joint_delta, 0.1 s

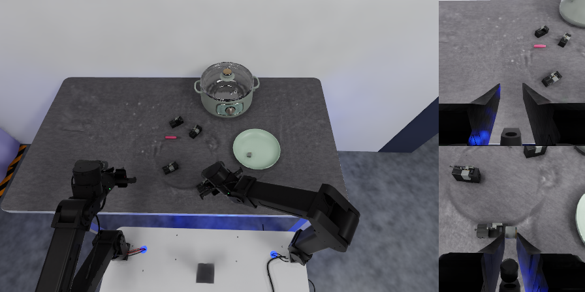R joints 56 88 47 -11 14 17, 244 -18 80, 53 35 -77, 56 -82 2, 16. L joints -1 35 39 -44 -1 -1, 226 302 187, 77 0 -64, 0 -100 0, 32. Camera -122 -44 926, 52 1 -86, 1 -100 -1

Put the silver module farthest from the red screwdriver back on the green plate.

R428458474502445435493 L500500500500500500501
